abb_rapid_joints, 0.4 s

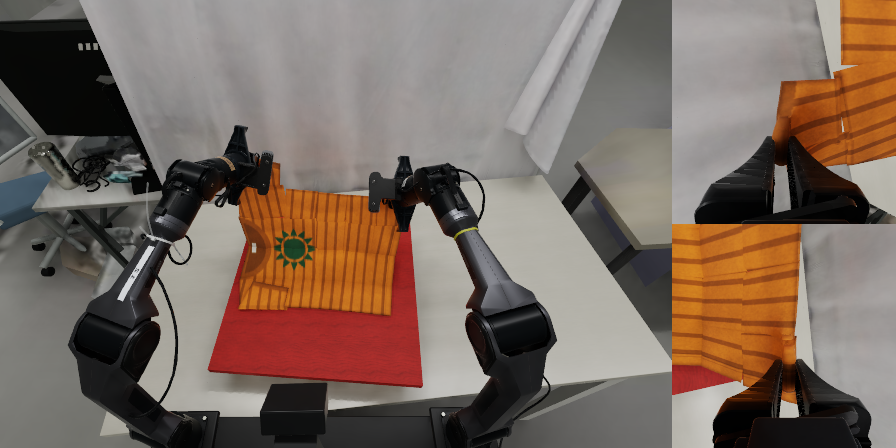R joints 15 99 -100 4 59 -77, 446 -170 303, 58 20 -79, 81 -5 58, 11. L joints -19 100 -109 6 47 88, 485 145 392, 82 -20 -53, -49 22 -84, 12. Camera -100 -50 889, 63 1 -78, -1 -100 -3
T_ROB_R: MoveAbsJ [14.9,99.2,-100.2,4.1,58.6,-77.2], vmax, fine, tool0;
T_ROB_R: g_MoveTo 11.0;
T_ROB_L: MoveAbsJ [-19.5,100.2,-108.6,6.5,46.6,88.1], vmax, fine, tool0;
T_ROB_L: g_MoveTo 11.5;

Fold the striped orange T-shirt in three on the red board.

T_ROB_R: MoveAbsJ [13.5,98.0,-111.4,0.6,53.3,-80.1], vmax, fine, tool0;
T_ROB_R: g_MoveTo 0.0;
T_ROB_L: MoveAbsJ [-21.7,100.1,-113.0,19.4,30.9,79.9], vmax, fine, tool0;
T_ROB_L: g_MoveTo 0.0;
